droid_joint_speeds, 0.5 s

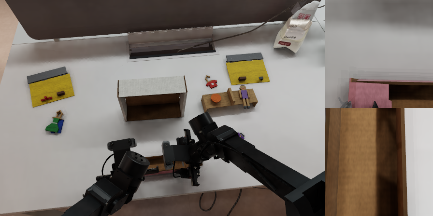R joints 23 121 83 -35 -30 -63, 373 -51 12, 0 55 -83, 100 0 1, 53. L joints -36 103 61 -16 -21 -35, 367 90 45, 58 -4 -81, 5 -100 8, 15. Camera 155 7 756, 50 -3 -87, -8 -100 0

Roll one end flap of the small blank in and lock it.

[0.01, 0.00, 0.00, -0.01, 0.00, -0.01, 0.87, -0.01, 0.05, 0.06, -0.05, -0.06, 0.01, 0.91]
